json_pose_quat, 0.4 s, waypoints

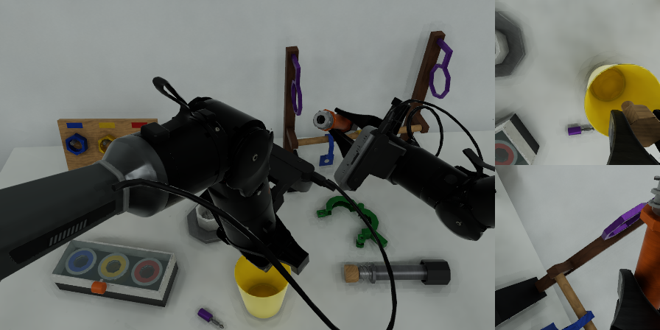R 500 -96 166, 82 57 -3, 37 -49 79, 22. L 295 32 129, 13 -11 -99, -68 -74 0, 24. Camera 10 33 579, 70 2 -71, -1 -100 -4
{"right": {"position": [0.500, -0.096, 0.166], "rotation": [0.105, 0.518, 0.494, 0.690], "gripper": 0.022}, "left": {"position": [0.295, 0.032, 0.129], "rotation": [0.030, 0.928, -0.362, 0.079], "gripper": 0.024}}

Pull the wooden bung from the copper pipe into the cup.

{"right": {"rotation": [0.106, 0.519, 0.495, 0.689], "gripper": 0.000}, "left": {"position": [0.295, 0.030, 0.101], "rotation": [0.018, 0.931, -0.362, 0.045], "gripper": 0.000}}
